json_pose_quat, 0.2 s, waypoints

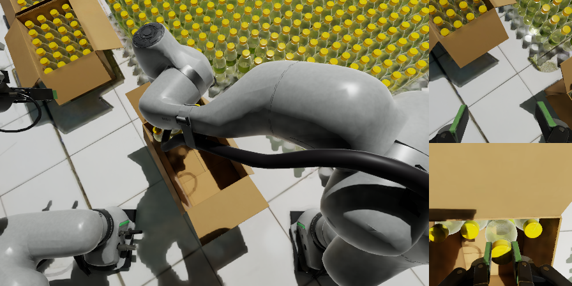R 384 97 223, -2 -2 -100, 50 -86 0, 30. L 349 446 403, 48 1 -88, 1 -100 0, 91. Camera 59 -45 929, 28 4 -96, 1 -100 -4
{"right": {"position": [0.384, 0.097, 0.223], "rotation": [0.006, 0.965, 0.260, -0.012], "gripper": 0.030}, "left": {"position": [0.349, 0.446, 0.403], "rotation": [0.002, -0.968, -0.005, -0.249], "gripper": 0.091}}

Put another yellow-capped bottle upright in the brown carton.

{"right": {"position": [0.390, 0.102, 0.197], "rotation": [0.002, 0.966, 0.257, -0.002], "gripper": 0.000}}
